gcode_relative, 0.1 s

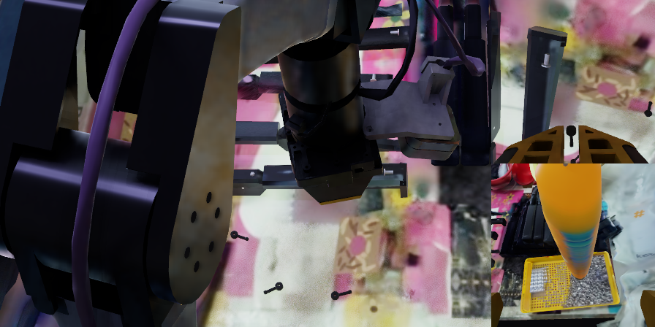R 191 -218 311, 83 0 -56, 0 -100 -1, 93. L 319 95 56, 0 1 -100, -97 -23 0, 5. Camera -109 2 714, 55 22 -81, 12 -98 -18

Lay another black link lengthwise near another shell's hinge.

T1 G91 G1 X0.0 Y0.0 Z0.0 A0.0 B0.0 C0.0 S93.0
T2 G91 G1 X6.6 Y4.7 Z0.9 A0.0 B0.3 C-1.0 S1.8
